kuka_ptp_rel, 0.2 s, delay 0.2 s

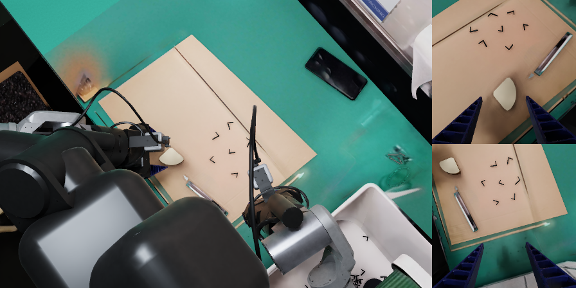R joints -49 -41 48 -132 -58 93 -81, 257 -27 161, 8 36 -93, 97 -24 -1, 66. L joints 53 57 -14 -140 20 22 90, 140 220 69, 52 -37 -77, -58 -81 0, 69. Camera 142 7 1149, 11 13 -98, 78 -63 0

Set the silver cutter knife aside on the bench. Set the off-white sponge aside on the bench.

R: PTP_REL {A1 -2.31, A2 4.10, A3 8.90, A4 2.82, A5 2.95, A6 -3.20, A7 -1.92}
R: GRIP(52.2)
L: PTP_REL {A1 0.10, A2 0.07, A3 0.04, A4 0.06, A5 0.10, A6 -0.02, A7 -0.06}
L: GRIP(68.0)
